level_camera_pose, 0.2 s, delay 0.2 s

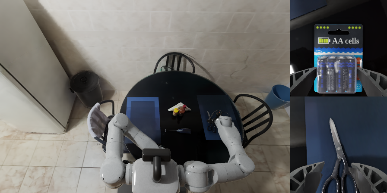R 571 1268 605, 9 87 49, 98 0 -18, 46. L 106 1306 328, 8 98 20, 92 0 -38, 59. Camera 1331, 0 83 56, 100 0 0
R643817401509587549598500482046 L526826332508598520592500462059

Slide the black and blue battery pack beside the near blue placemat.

R641815400509587549598500483046 L526826333509597522592500462052
